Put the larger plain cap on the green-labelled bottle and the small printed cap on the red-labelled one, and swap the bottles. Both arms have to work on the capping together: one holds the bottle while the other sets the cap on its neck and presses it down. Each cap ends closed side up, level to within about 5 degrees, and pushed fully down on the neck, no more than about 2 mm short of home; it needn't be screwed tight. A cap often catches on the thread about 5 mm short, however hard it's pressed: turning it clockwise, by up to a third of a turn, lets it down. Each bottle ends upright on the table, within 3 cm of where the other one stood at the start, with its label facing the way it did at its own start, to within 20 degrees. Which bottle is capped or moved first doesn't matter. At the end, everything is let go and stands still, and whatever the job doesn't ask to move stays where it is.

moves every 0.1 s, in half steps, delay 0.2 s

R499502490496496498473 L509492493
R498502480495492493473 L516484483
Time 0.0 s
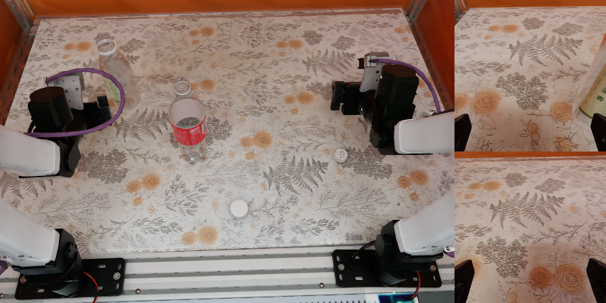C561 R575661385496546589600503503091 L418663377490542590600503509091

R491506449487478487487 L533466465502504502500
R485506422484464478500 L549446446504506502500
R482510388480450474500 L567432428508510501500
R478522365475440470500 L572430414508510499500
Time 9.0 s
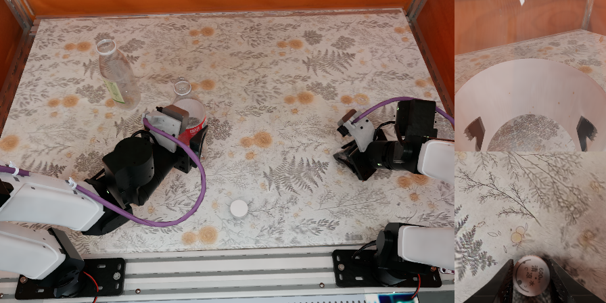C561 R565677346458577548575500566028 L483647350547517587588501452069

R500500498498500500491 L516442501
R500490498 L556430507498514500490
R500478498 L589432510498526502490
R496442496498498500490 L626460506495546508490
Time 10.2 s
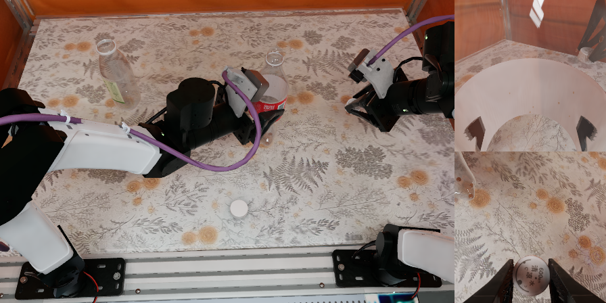C561 R562638354455576547563490577028 L526638354584519550551500414069

R420398452473438506490 L543526490505518492490
R417418458475440508490 L529510493507510491490
R419438464477446510490 L520512496505508492490
R435470464475458510490 L516512495502506496490
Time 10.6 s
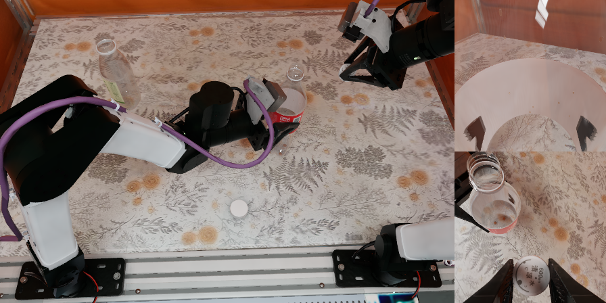C561 R550613356445578530535489593028 L534647354590519539540499408069

R449488467477468510490 L515510493
R469502469477480508490 L513508493
R478508472479488508490 L511504493
R486510477481492508490 L511504493
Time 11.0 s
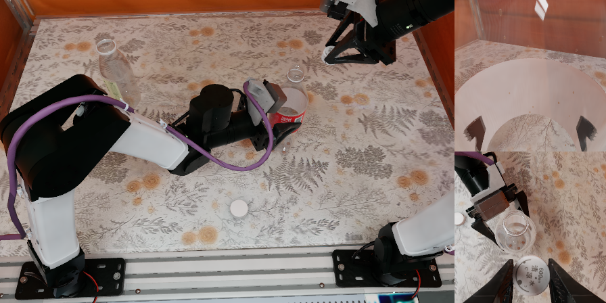C561 R543607355440578519519491598028 L534647354591516539540500408069

R486512479481494508490 L511504493
R486512481483494507490 L511504493
R488512483483496507490 L513504493
R488512483483496507490 L511504493
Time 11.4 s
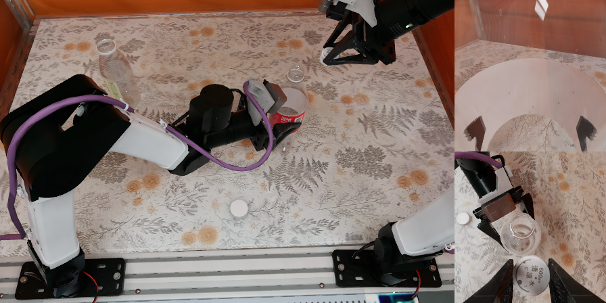C561 R542607354440578516517493598028 L534647354591516539540500408069

R488512483483496507490 L511504495
R488512483483496507490 L510504497
R488512483483496507490 L510504497
R489512485485496507490 L510504497
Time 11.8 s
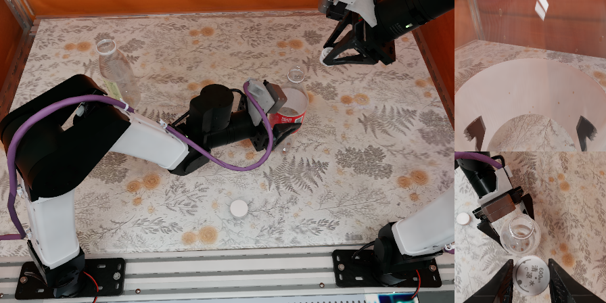C561 R542607353439578516517493598028 L534647354591516539539500408069

R493510489488496505490 L510504497
R495508493492498501490 L510504497
R497506494 L508504497
R498504496 L507504495
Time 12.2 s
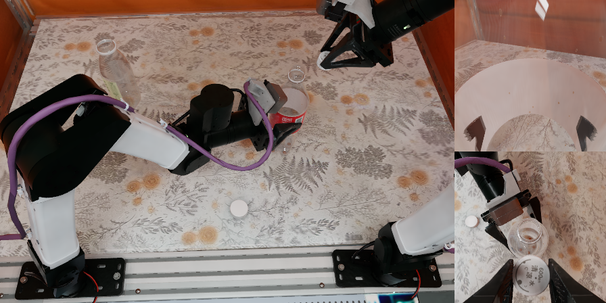C561 R541608352437577511516499599028 L535647354591516538539500408069

R500504498 L502504496
hold
hold
hold
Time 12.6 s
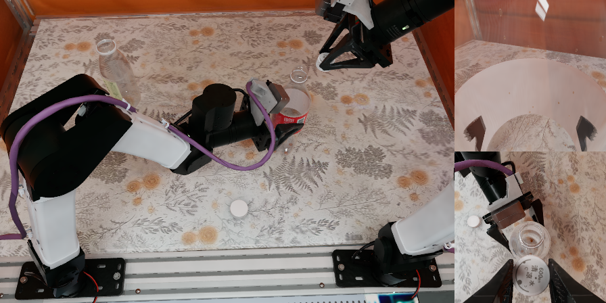C561 R541608352437577510515499599028 L536647354591517537538500407069

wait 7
R496500500 L500500500
R492500501 L500498500
R482502504
R473504508
R465506513
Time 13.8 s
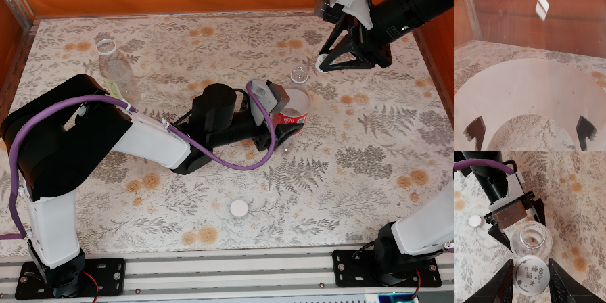C561 R540609351437577509514500599028 L536647353591517537538500407069

R462508519
R466510525504506500490
R473516528504508500490
R483518527504508498490
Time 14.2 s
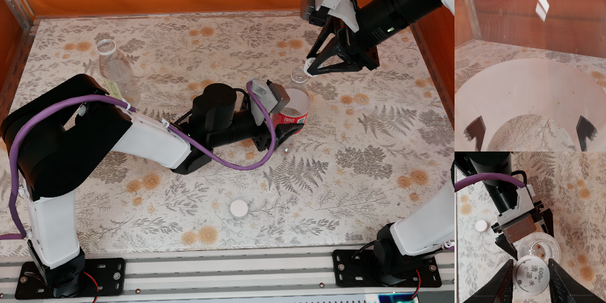C561 R534609350436577505511503599028 L536647354591517537538500407069

R490518525504508498490
R494512524506508499490
R498510522506506497490
R500506520506506497490
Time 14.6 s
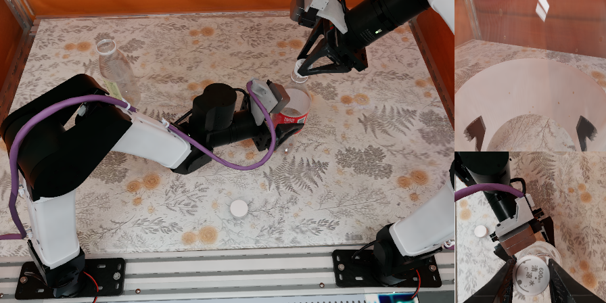C561 R532610351436577505512504599028 L536647354591517537538500407069

R500506518506506497490
R500506520506506497490
R500506520506506497490
R500506518506504497490
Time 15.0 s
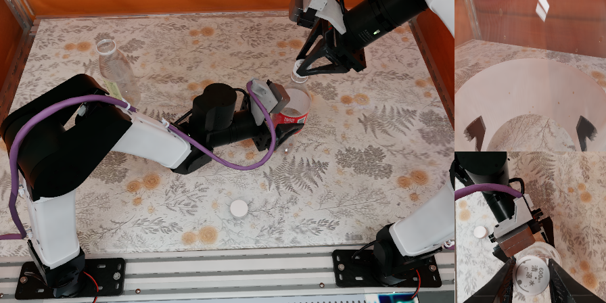C561 R531611351436577505513504599028 L536647354591517537538500407069

R500506518506504497490
R500506518506504497490
R500506518506504497490
R500506518506504497490
R501506516506504497490
R501506512504504496490
R501506508
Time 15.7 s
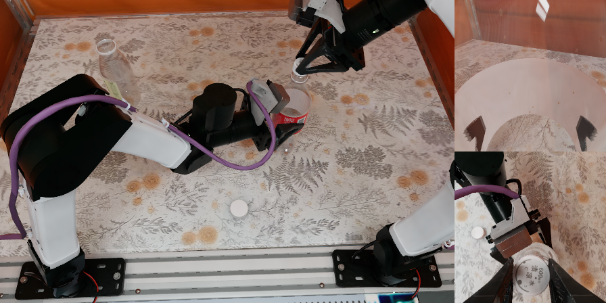C561 R531611352436577507514502599028 L536647354591517537538500407069

R503504506
R504504504
R502504502
R502504502
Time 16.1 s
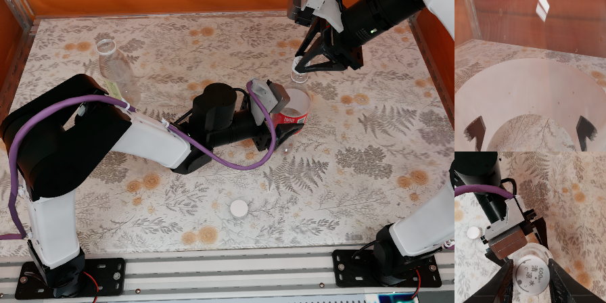C561 R531611353437577508514501599028 L536647353591517537538500407069

R502502502
R502504502
R502502502
R502502502
R502502502
R502502502
R502502502
R504506502502502500506 L500500500502500498506
R506508505
R506510501
R506504499506500501500
R505510494
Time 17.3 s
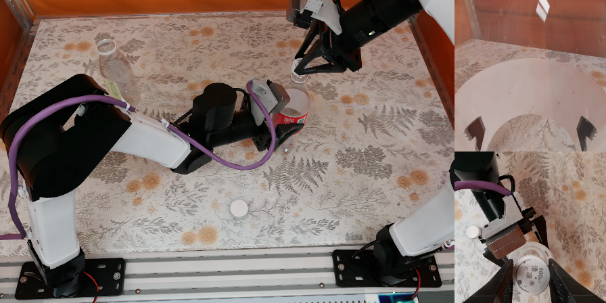C561 R531613353437577508515501599028 L536647353591517537538500407069

R503516492
R501514494
R501510494
R502512496502512502500 L500498500500498498500
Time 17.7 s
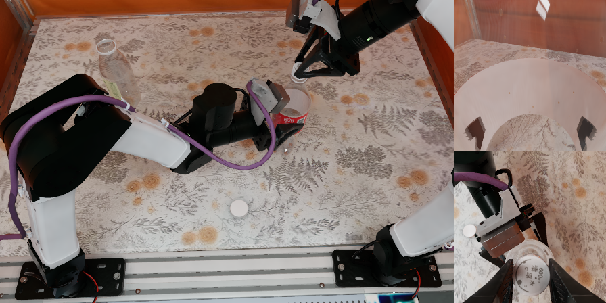C561 R532615354437577509515501599028 L536647353591517537538500407069

R502514496500524502500 L500498500500496498500
R502514498498544500500 L500498500500492498500
R502514500494558497500 L500498500502488500500
R504514504492576497500 L502498502500484500500
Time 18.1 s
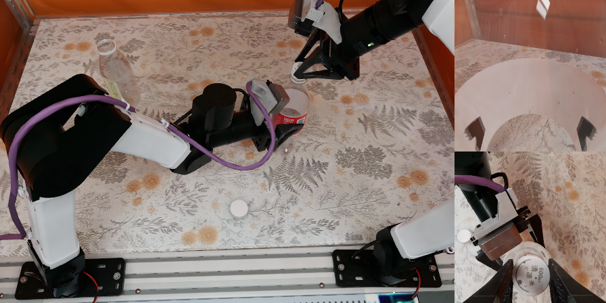C561 R531615353436575518524497597028 L535647353591517537538500407069

R507514509490588499500 L502498502500480500500
R509512509490600503500 L502498502500478500500
R509510509491606505500 L500498502498478500500
R509514511490612503500 L498500504498476500500
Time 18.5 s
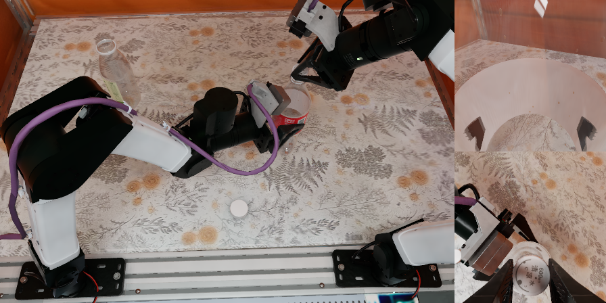C561 R532616354449576540558496581028 L536647354588516544544501410069

R511518513490616501500 L498500504498476500500
R513516511492618501500 L500500502498476500500
R517514510494620503500 L500500500498476502500
R522512504496616502500 L502500498500478502500
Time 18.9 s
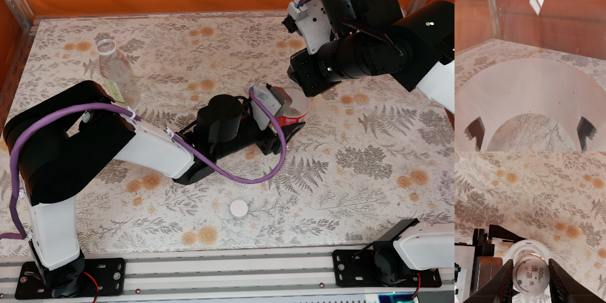C561 R531616355473577558588496547028 L535647354584516552552500415069

R526514498496612502500 L505500494502482504500
R528514497498602500500 L505500492502484504500
R531512495500596500500 L507500491504488504500
R529514493500582500500 L509500489503490506500
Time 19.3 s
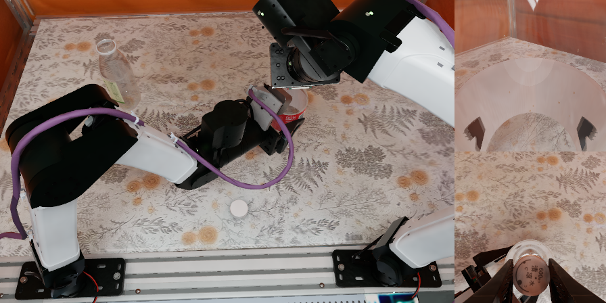C561 R531616356505577563600496497028 L534647356577516561562498422069

R529512493500572500500 L509500489503490506500
R527512492500552502500 L509500489503494506500
R523512494500534500500 L511500489502496504500
R520510496500522500500 L509500491
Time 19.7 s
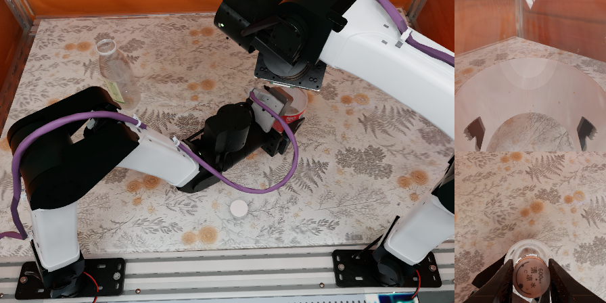C561 R532616356525577558593496464028 L534647355574516565566499425069

R516506499498516498500 L509500491
R514504501500514500500 L509500493
R512502501500512500500 L509500493
R512502501502512500500 L509500493
